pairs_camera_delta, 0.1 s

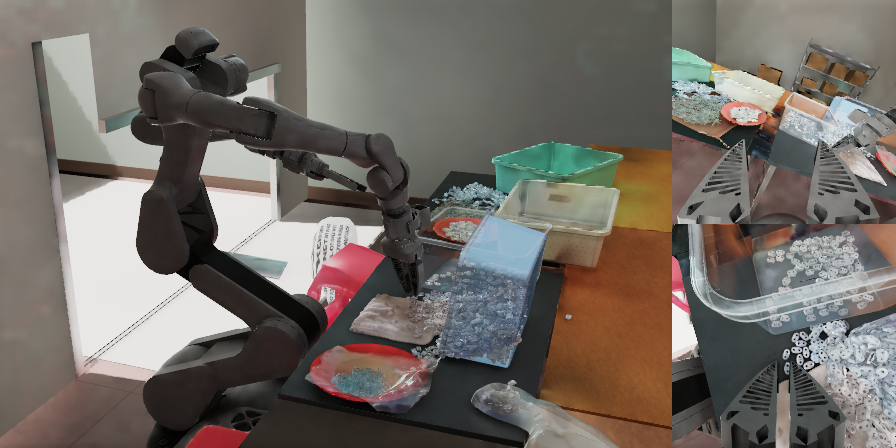R 192 163 1893, 21 82 54, 71 25 -66, 19. L 65 -104 2176, 87 45 -21, -23 0 -97, 119. Camera 827, 0 -94 -34

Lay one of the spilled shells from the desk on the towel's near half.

R: position x=+4 y=-1 z=-3 rotation rx=-0.1 ry=+0.0 rz=-0.3 grip=+2
